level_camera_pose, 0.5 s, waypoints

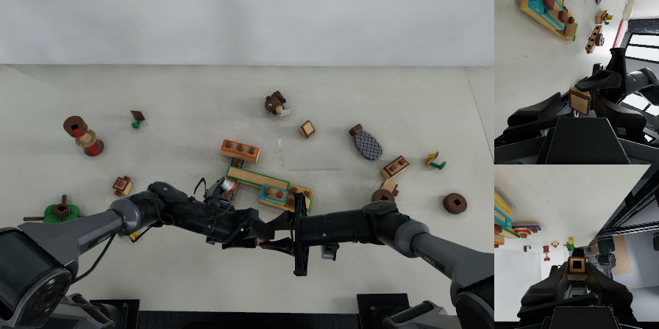R 39 704 161, -89 46 -1, -8 -16 -98, 31. L 23 706 160, 83 54 -16, 55 -83 9, 55. Camera 849, 0 91 42, 100 0 0
R510676290411546499492484402031 L506677290583554484555417509055

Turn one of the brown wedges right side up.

R510676290411546499492484402000 L506676291583553484555417509015
